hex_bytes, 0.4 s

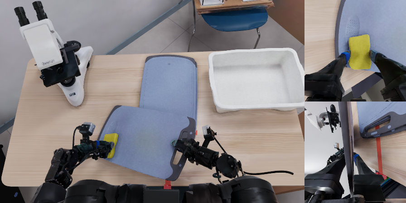R 29 854 214, -78 41 46, 39 91 -15, 7. L -230 935 237, 46 78 42, 89 -42 -19, 51. Camera 994, -5 91 40, 100 6 0

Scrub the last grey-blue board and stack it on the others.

800800800800800800FFF793A927C775B7F0915E45
